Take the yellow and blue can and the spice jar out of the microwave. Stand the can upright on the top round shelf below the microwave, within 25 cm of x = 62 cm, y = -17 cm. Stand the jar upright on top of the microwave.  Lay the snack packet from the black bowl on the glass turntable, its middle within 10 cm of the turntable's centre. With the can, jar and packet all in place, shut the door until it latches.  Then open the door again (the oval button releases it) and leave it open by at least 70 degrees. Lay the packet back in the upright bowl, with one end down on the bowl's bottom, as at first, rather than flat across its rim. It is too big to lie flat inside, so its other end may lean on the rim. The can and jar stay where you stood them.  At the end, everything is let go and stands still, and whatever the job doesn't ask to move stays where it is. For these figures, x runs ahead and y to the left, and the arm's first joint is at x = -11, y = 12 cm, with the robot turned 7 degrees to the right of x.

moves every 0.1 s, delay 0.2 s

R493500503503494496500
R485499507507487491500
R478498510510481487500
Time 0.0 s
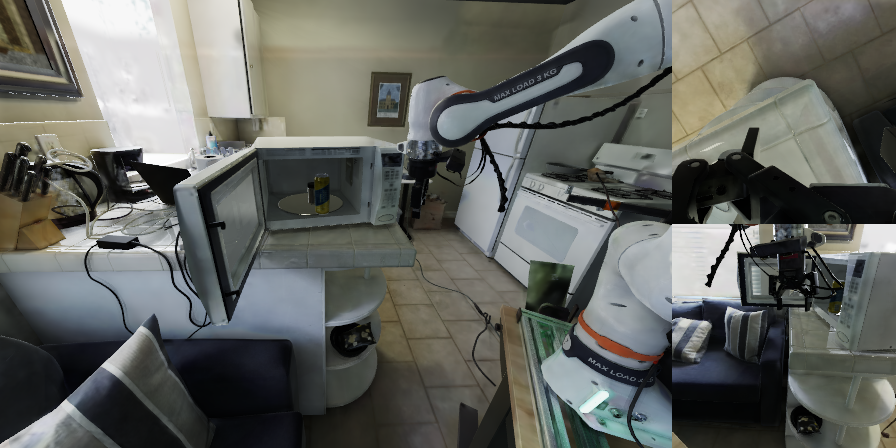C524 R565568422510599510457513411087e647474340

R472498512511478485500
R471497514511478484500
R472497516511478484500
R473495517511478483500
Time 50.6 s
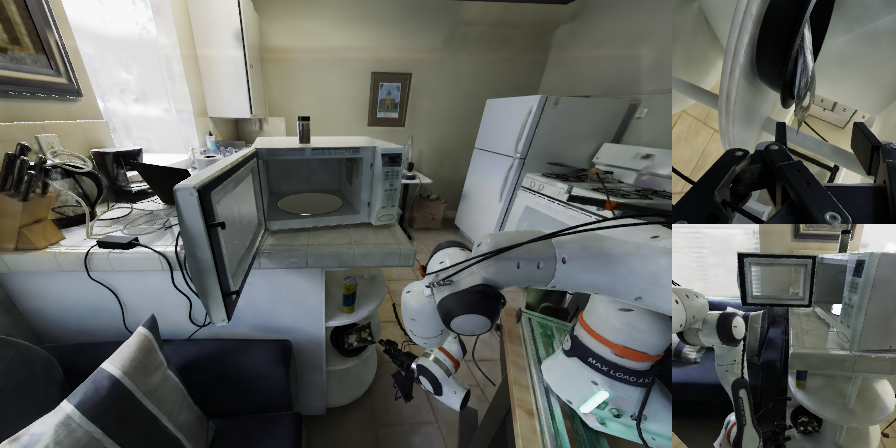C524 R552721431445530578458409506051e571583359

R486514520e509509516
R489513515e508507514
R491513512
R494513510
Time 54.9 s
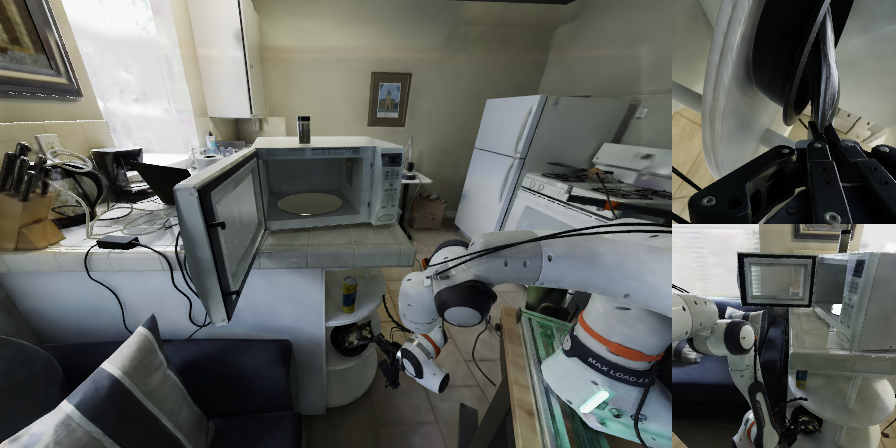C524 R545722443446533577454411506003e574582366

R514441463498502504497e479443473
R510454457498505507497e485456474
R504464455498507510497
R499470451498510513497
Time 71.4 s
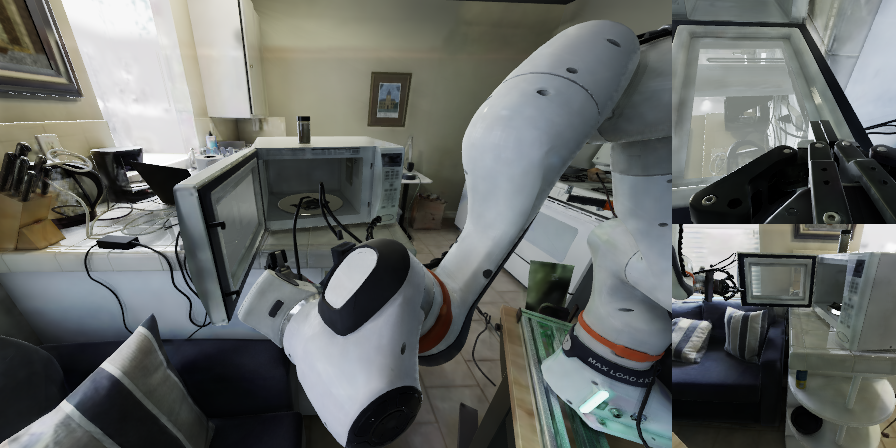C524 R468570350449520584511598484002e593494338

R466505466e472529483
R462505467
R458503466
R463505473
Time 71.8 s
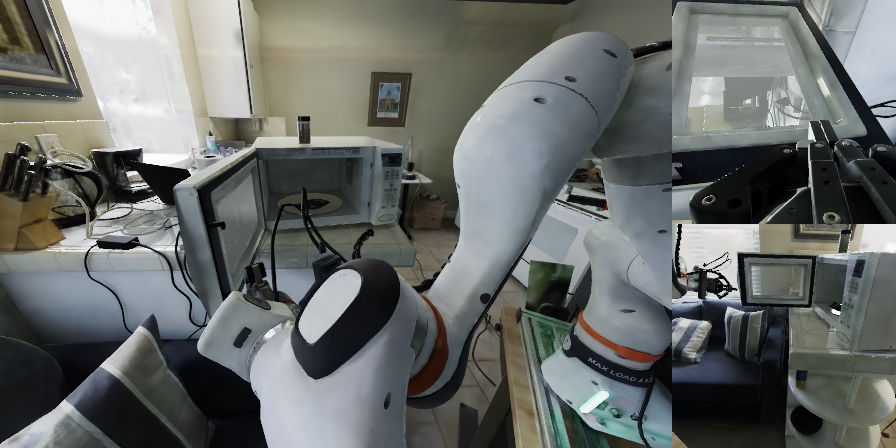C524 R461570340449520583511598483002e587499334

R457506478
R452506482
R445505484
R451505488
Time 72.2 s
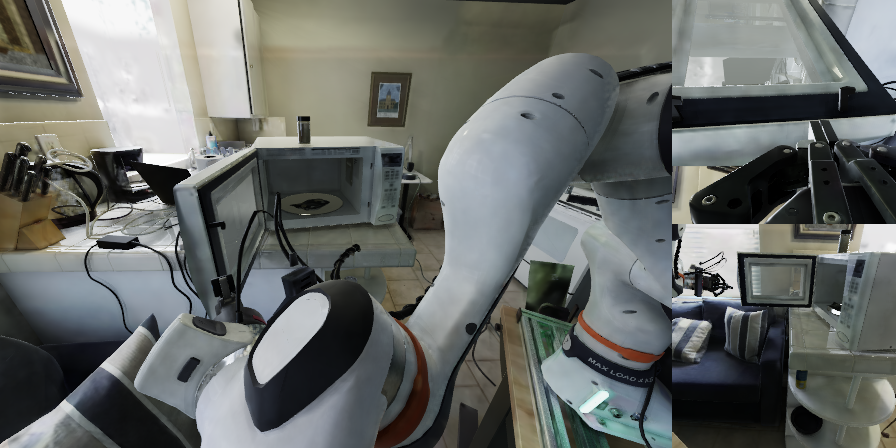C524 R453569332449521583512598482002e581507330

R448505494
R446505500
R441504504
R448504505
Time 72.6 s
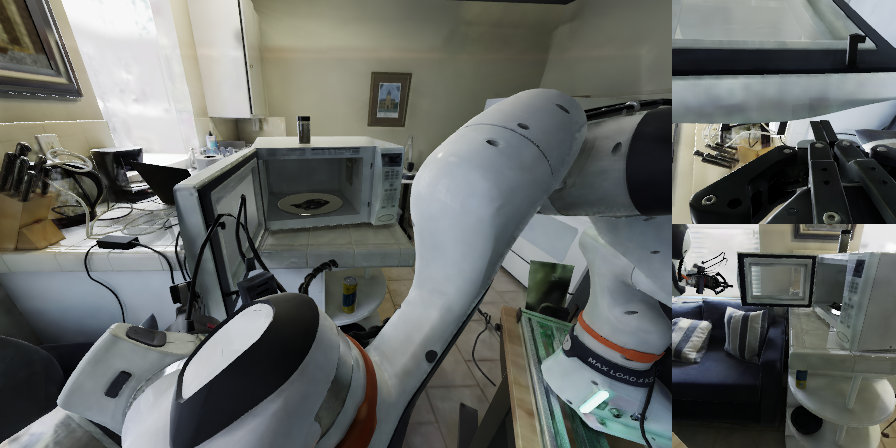C524 R441570329450523584512597481002e575518326

R450506509
R453506513
R462504510501498502499
R473503515502498502499
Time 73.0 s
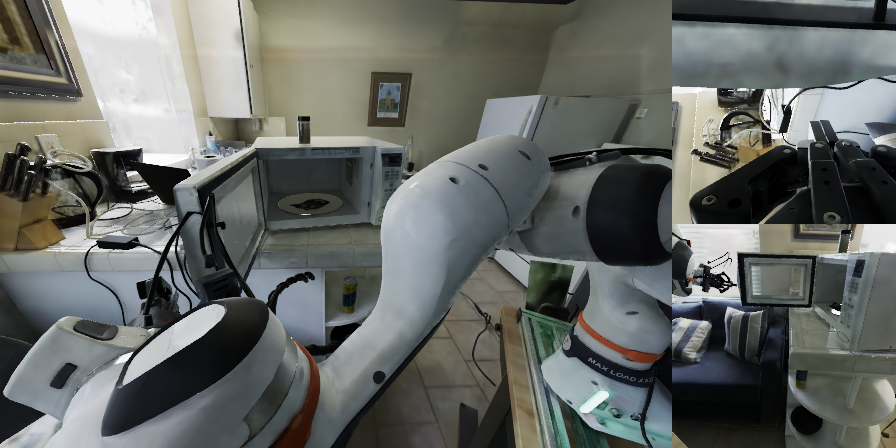C524 R430570332452523584513597481002e570530324

R482502517502498503499
R487501518502498503499
R488500517502497503499
R489500515501497503499
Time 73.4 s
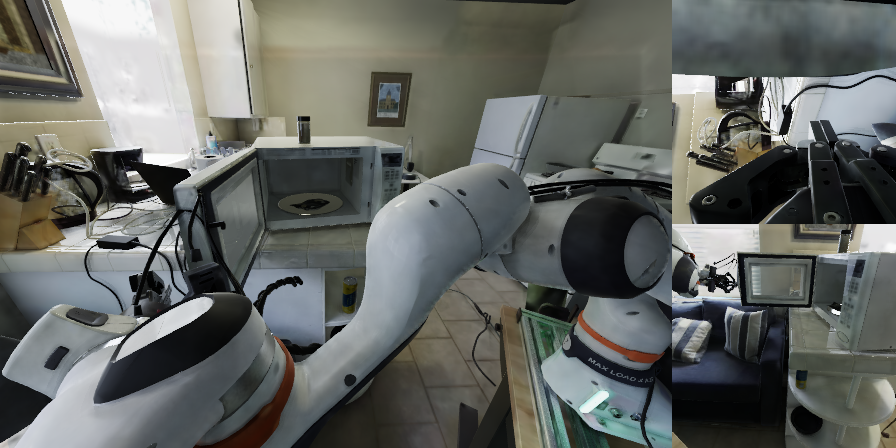C524 R426571336453523585513597481002e568537323

R490500513501497503499
R491500510502496502499
R492500509502496502499
R493499509502496502499
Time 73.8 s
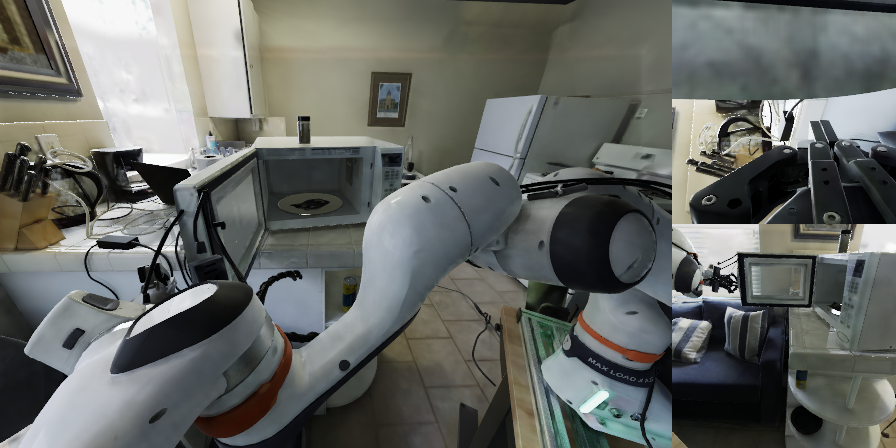C524 R425571342453523585512597481002e568537325

R493498508502496503499
R493498506502496503499
R493498503502496503499
R494498501502496503499
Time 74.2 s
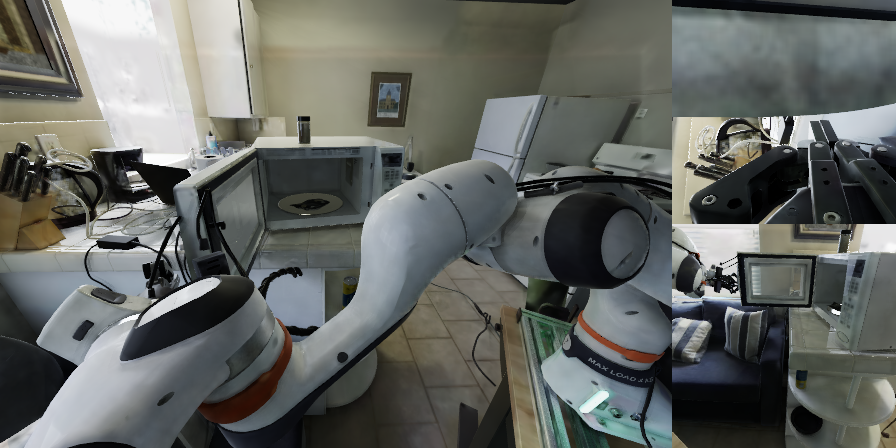C524 R425571344454523585513597481002e567536326

R494498500502496503499
R494498500502496503499
R493498500501496503499
R495499501501497503499
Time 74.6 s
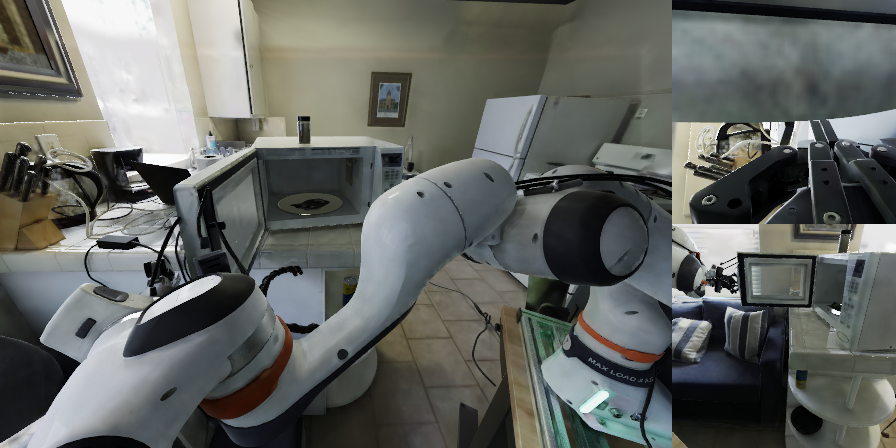C524 R425571344453523585513597481002e567536327

R497500501500498502499
hold
hold
R500499498
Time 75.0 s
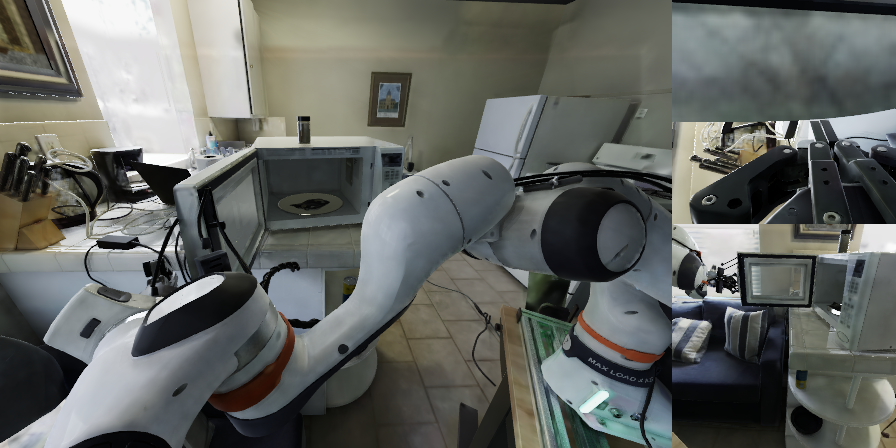C524 R424571345450521584511598482002e568535328

hold
hold
hold
hold
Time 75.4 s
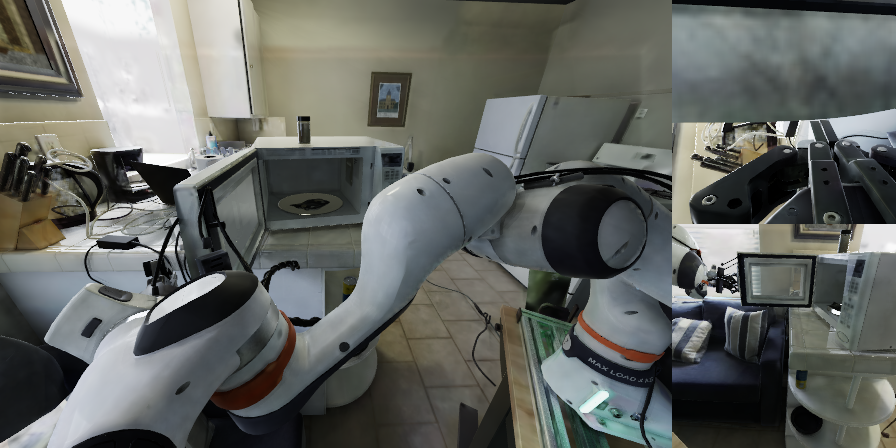C524 R424571344450521584511598482002e568533328

R510500501
R520500503
R531500507
R539498511
R548497517500502499499
R554497520499503498499
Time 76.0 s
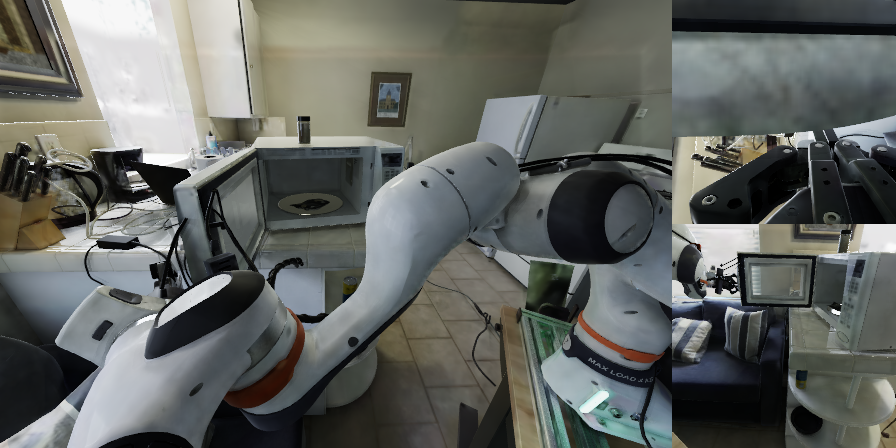C524 R428572345449521583510598482002e570527331

R559498522499504498499
R552497518499504498499
R554497522499505498499
R555497523498506498499
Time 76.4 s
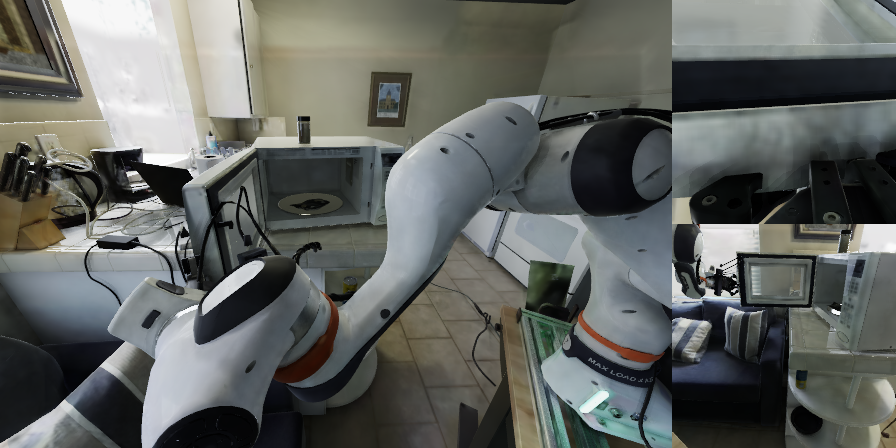C524 R439571349449521583511598481002e576514335

R558497522498505498499
R549496516498505498499
R550495513498504498499
R550495511498504499499
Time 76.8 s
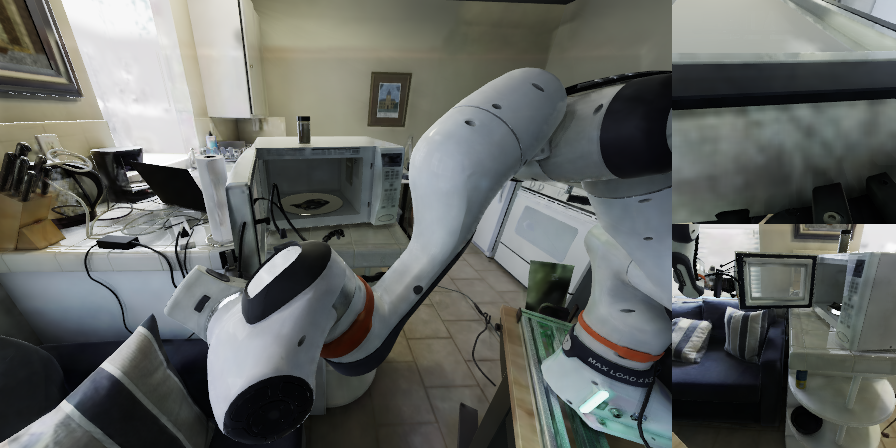C524 R452572355452523585512597480002e583504338

R553495511498504499499
R544495508498503499499
R544495510497503499499
R544495511497502499499
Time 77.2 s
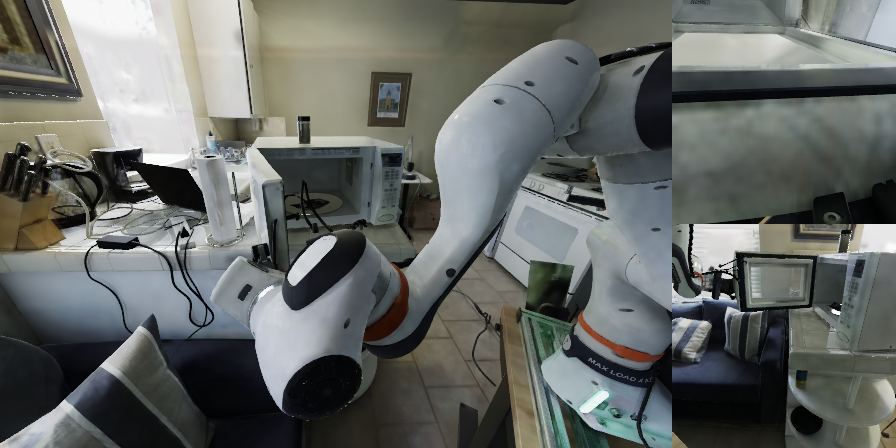C524 R465572360455524586512597479002e590496340

R546496513496502499499
R538495510497501499499
R538495512497502499499
R539495514497502500499
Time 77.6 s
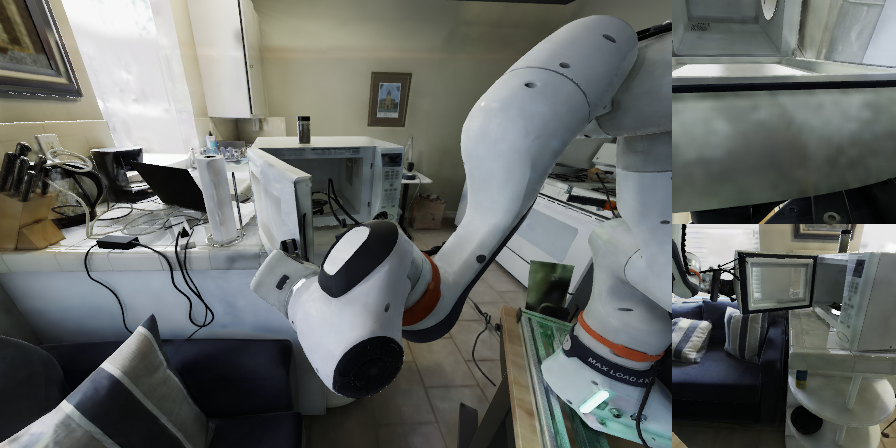C524 R477572365458526587512597478002e598489341

R541495517496502500499
R534494513496501500499
R533493516496502500499
R533492518497502500499
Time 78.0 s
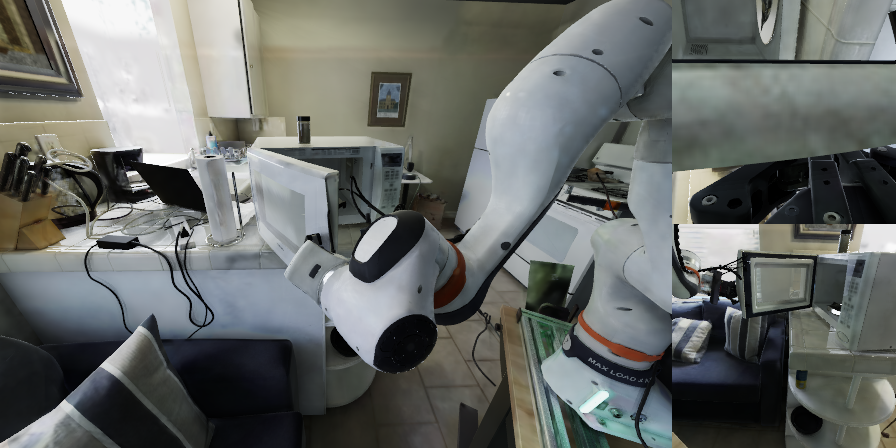C524 R488573372460527587513596476002e607484341

R535493522497502500499
R528493517497501500499
R528492520497502500499
R527492522497502500499
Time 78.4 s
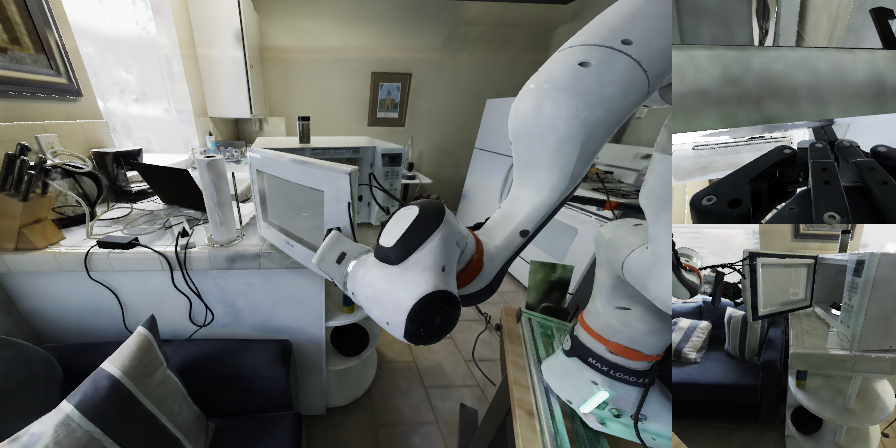C524 R497573378461529588513596474002e614481340

R529492526497502500499
R522492521497501501499
R521491523497501501499
R519490525498501501499
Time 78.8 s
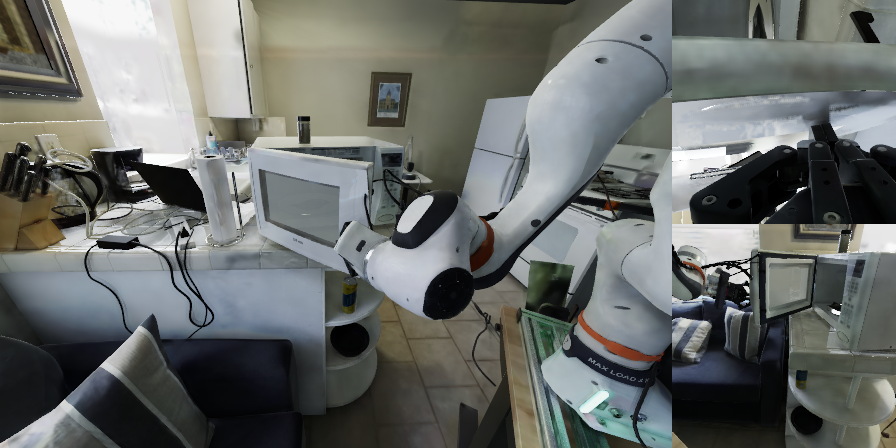C524 R508573388465531588513595472002e622478339

R520489530498501501499
R513489525
R512489528
R510488530499499501499
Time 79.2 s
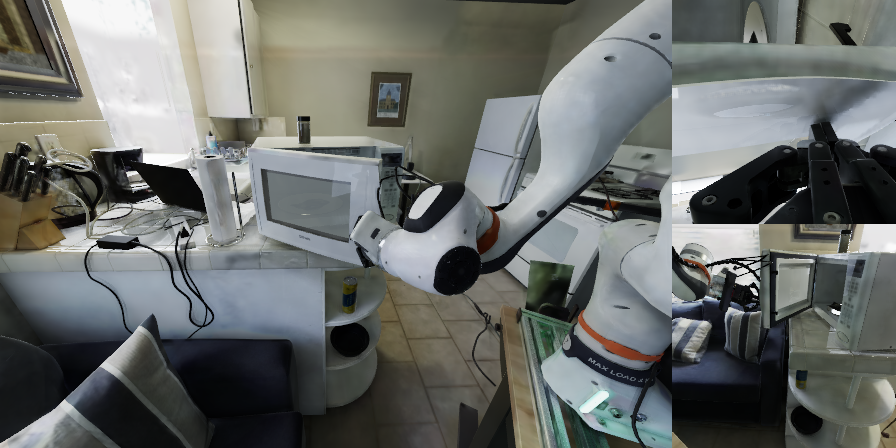C524 R516574397468534588513594469002e628476339

R511489535499500501499
R507488529
R505488531
R503488533500499501499
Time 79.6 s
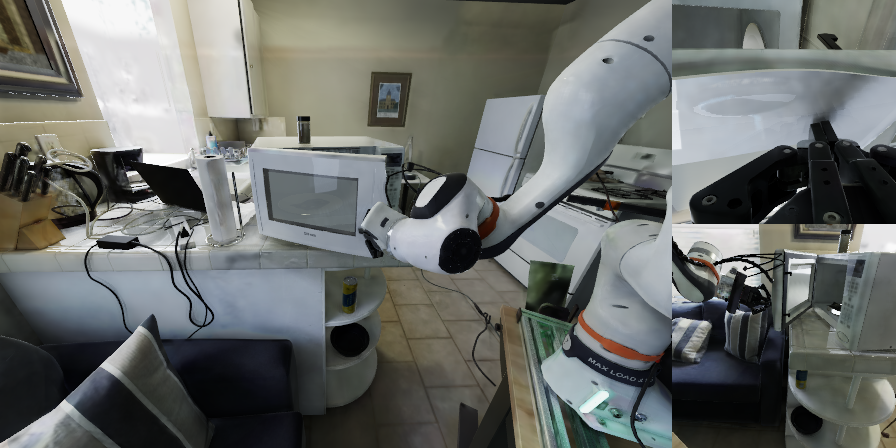C524 R522574406469535588513594467002e632475339

R503488538499499501499
R501488533
R499488536500500501499
R497488538500500500499
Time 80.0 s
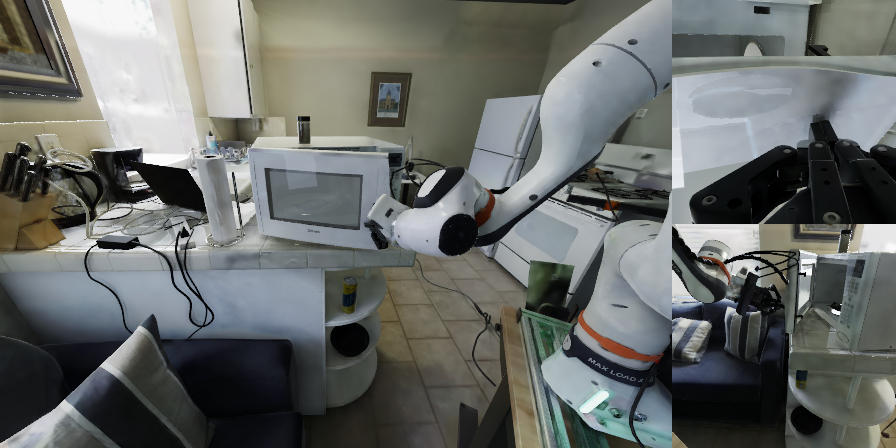C524 R527574417470537588512593465002e634475340

R496488543
R492487537
R489488539500499500499
R485489539
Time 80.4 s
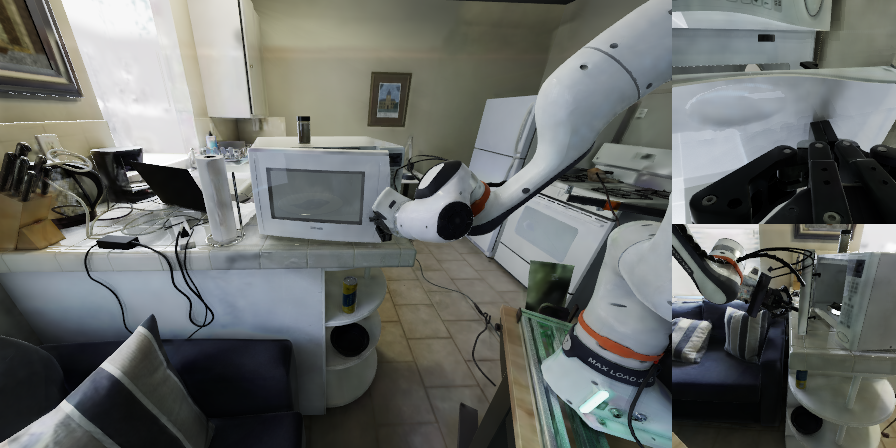C524 R532573429473539588512592463002e635475342

R481490541
R480491544
R478492545
R478492545
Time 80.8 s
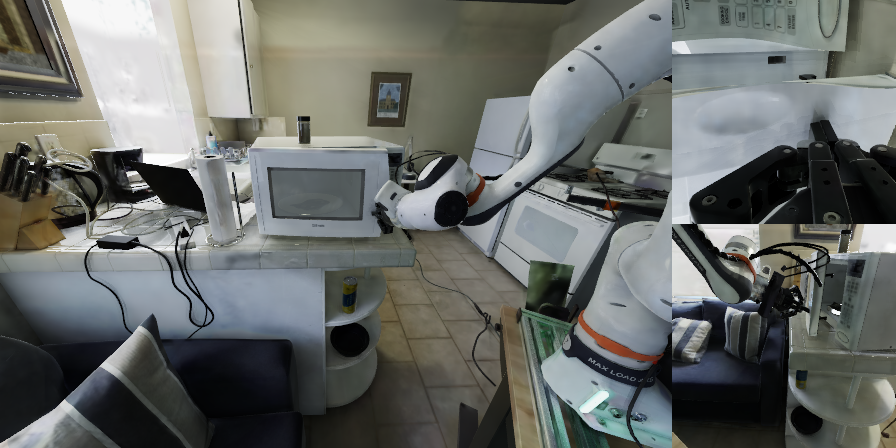C524 R534573438473540588511592462002e634475345

R476492542
R475493539
R475493536
R474493533502498500499
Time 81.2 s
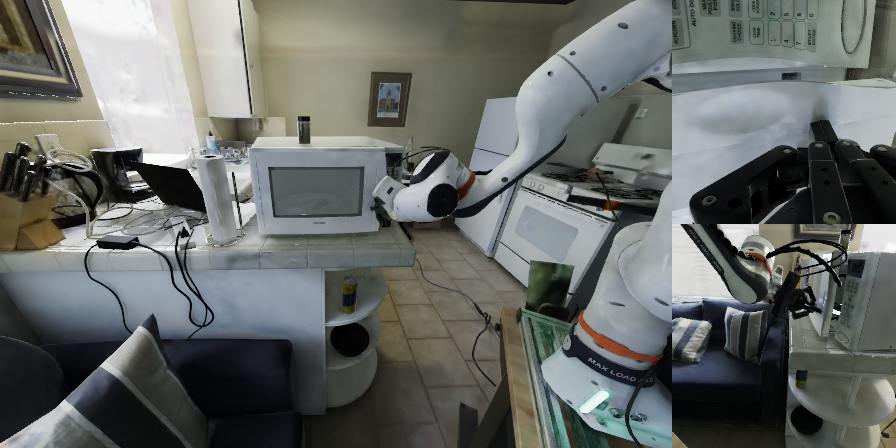C524 R534572448474540588511592462002e632476349

R475493526502498501499
R475493523502497500499
R475493524502497500499
R475493523502497500499
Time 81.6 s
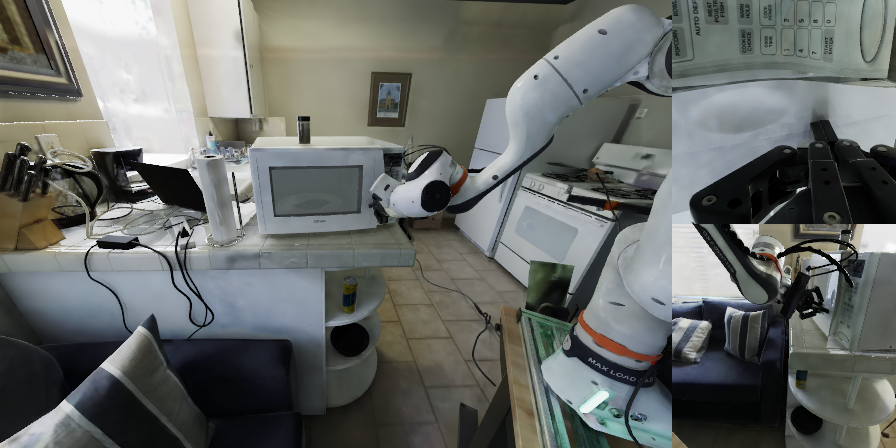C524 R534572453474540588511592462002e630477352

R474493525502498500499
R474493526502498500499
R474493525502498500499
R474493526502497500499
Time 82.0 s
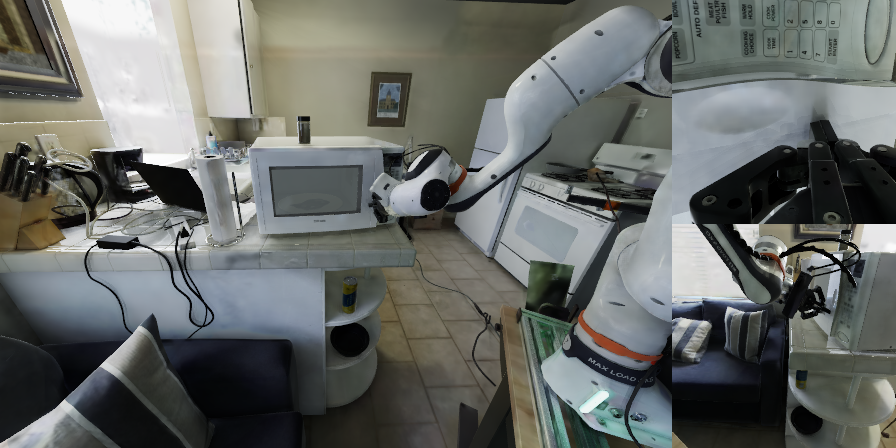C524 R534572455474540588511592462002e629477352

R474493527503497500499
R474493526503497500499
R475493524503498500499
R475493522502498500499
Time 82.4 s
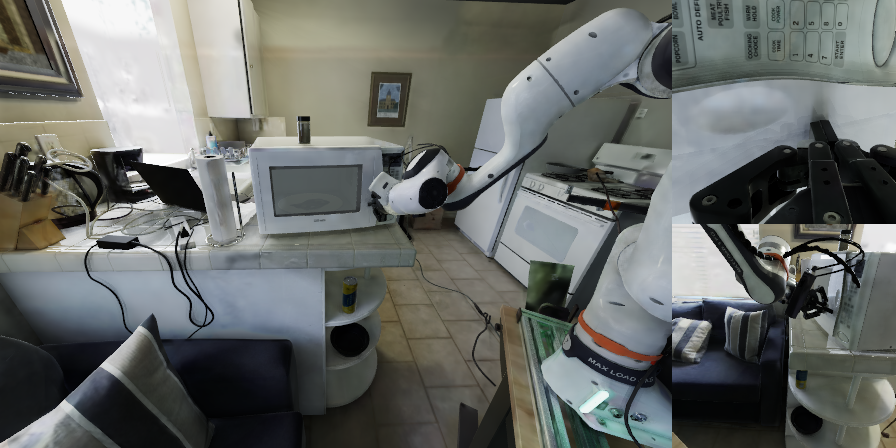C524 R533572457474540588511592462002e628477354

R475493520502498500499
R476493517502497500499
R476493516502497500499
R476493516502497500499
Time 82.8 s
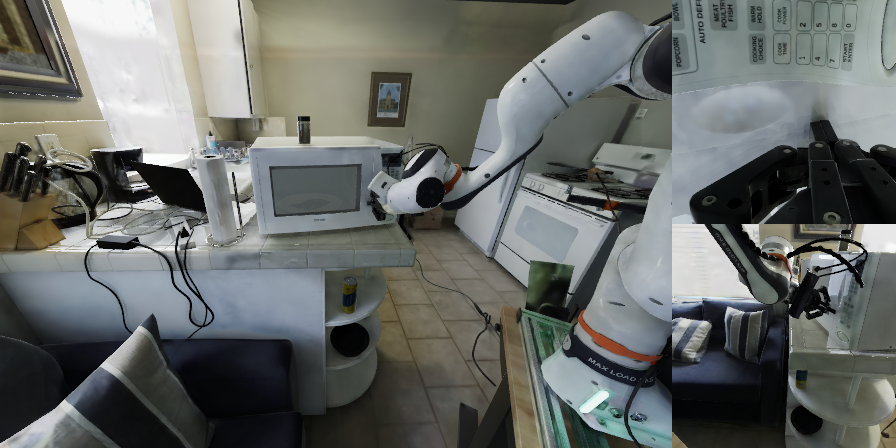C524 R533572459474540588511592462002e627478355

R476493516502497500499
R476493516502497500499
R476493516502497500499
R476493516502497500499
R480495502502497500499
R484496487502497500499
R488497473502497500499
R490496471502498500499
R496494474503499501499
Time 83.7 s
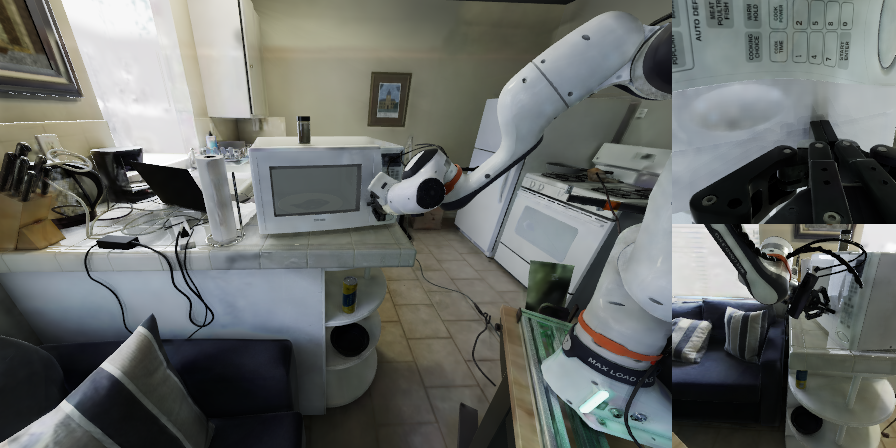C524 R533574456473541587512591461002e628478354

R502491481503500501499
R512498494502502501499
R520505505501503500499
R525510513500503499499
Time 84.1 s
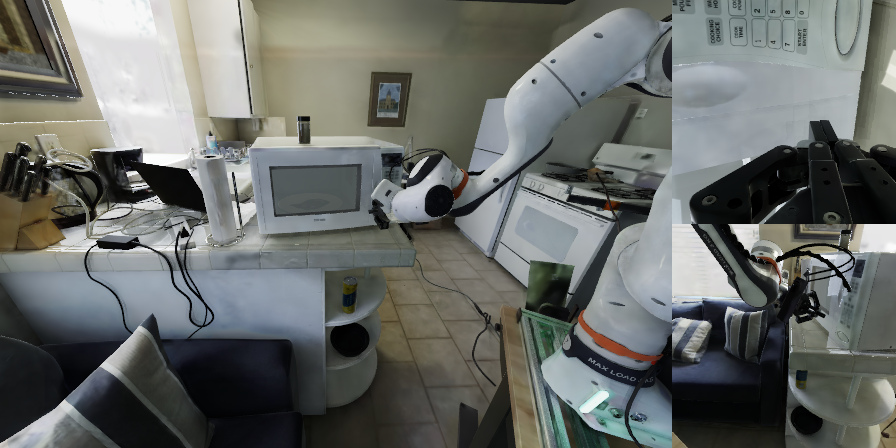C524 R535578449472543586513590459002e629477352

R519507515
R515506516500501500499
R510505514
R507504514500499500499
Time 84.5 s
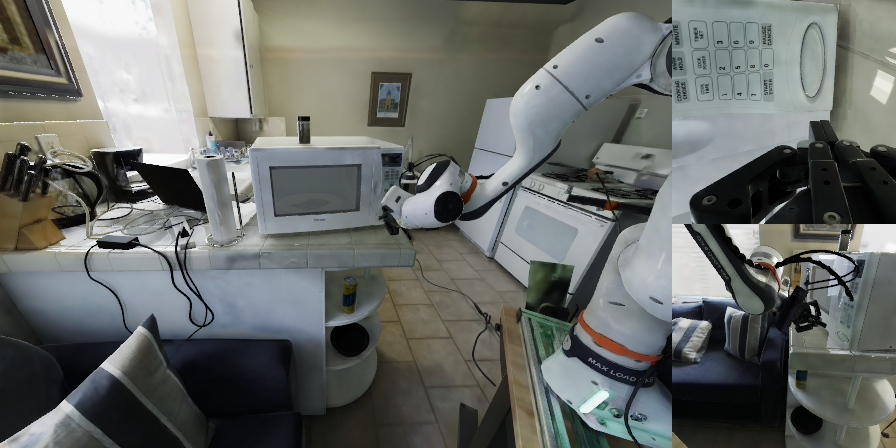C524 R545584451477546586513589456002e631477352

R504504513500499500499
R501502512
R497501512500499500499
R494500511
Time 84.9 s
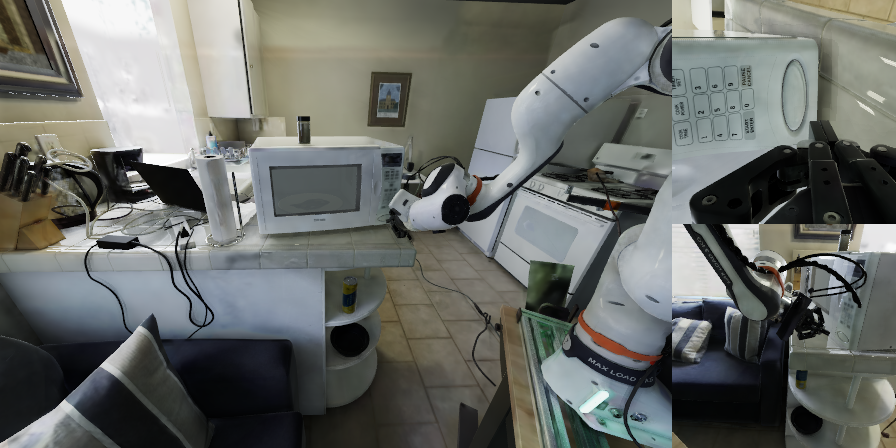C524 R552588453478548585512588454002e632477353

R493499512
R490497511
R491498511501498500499
R491498512
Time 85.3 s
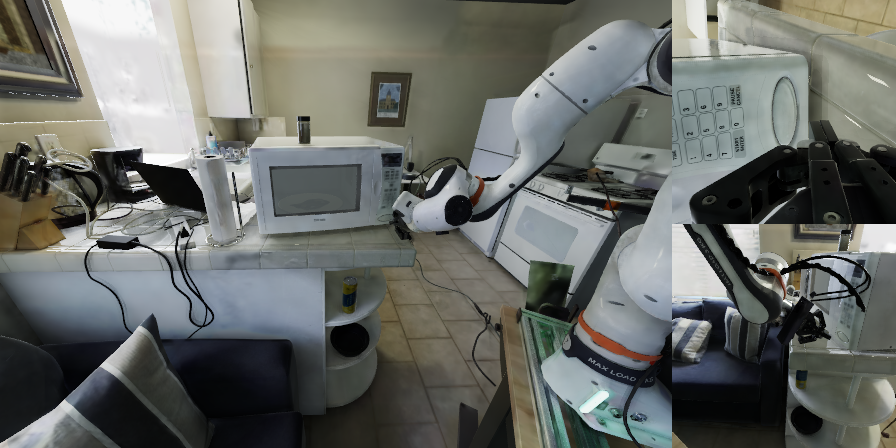C524 R555590454479549585512587453002e632477353

R491498512
R489496511
R487495510
R485494510
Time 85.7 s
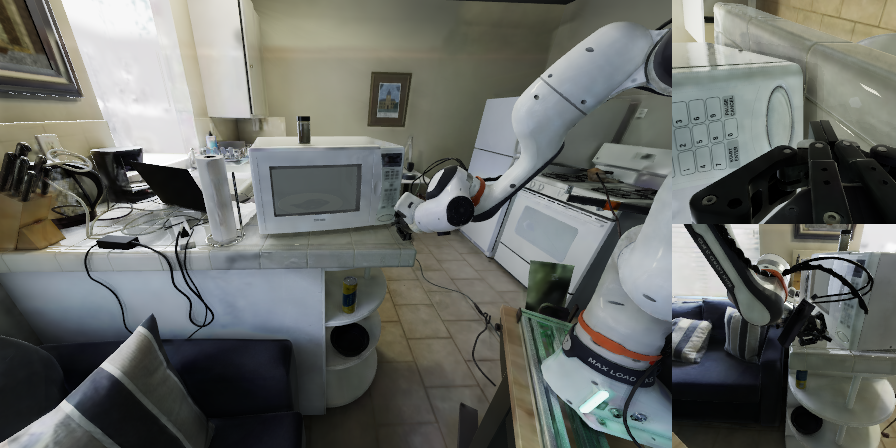C524 R556591455479549584512587452002e632477354

R485493510
R485493510
R485494509
R487496508
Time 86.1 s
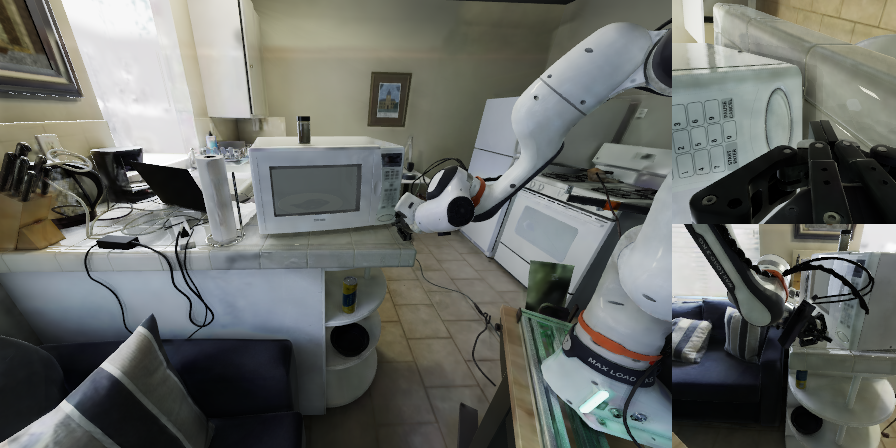C524 R556590455479549585513587453002e632477354

R491499505
R494501502
R498501500
hold
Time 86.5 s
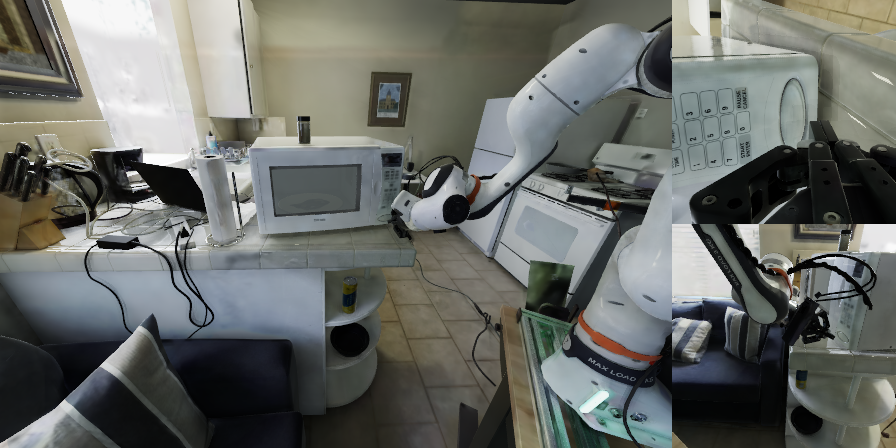C524 R553589457478548585513588454002e630477355

R502499499
R502498499
R502498499
R502498499
R502498499
R499499509
R497499517
R496500519
